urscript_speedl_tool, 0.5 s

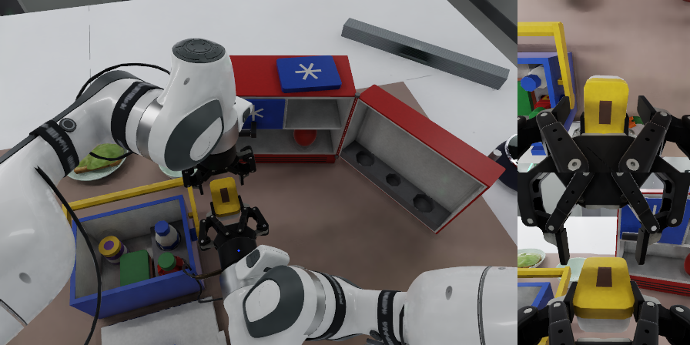R -67 634 339, -25 21 94, 97 0 26, 57. L -77 617 372, 0 100 -1, 96 1 27, 85. Camera 834, 0 83 55, 100 0 0

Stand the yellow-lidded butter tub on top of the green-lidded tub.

speedl(in_tool([0.000, 0.000, 0.000, 0.00, 0.00, 0.00]), a=5) # right
rq_move(207) # right
speedl(in_tool([0.000, 0.001, 0.024, 0.00, 0.00, 0.00]), a=5) # left
rq_move(10) # left
